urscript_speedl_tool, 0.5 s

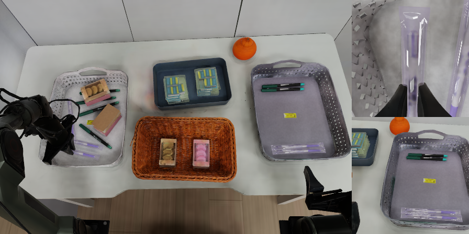R 300 583 123, -4 48 87, 100 -3 6, 100. L -386 819 249, 5 98 -20, 23 19 95, 8. Camera 864, -5 92 40, 100 6 0

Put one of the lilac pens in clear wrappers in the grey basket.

speedl(in_tool([0.000, 0.000, 0.000, 0.00, 0.00, 0.00]), a=5) # right
rq_move(0) # right
speedl(in_tool([0.001, 0.000, -0.001, 0.00, 0.00, 0.00]), a=5) # left
rq_move(255) # left
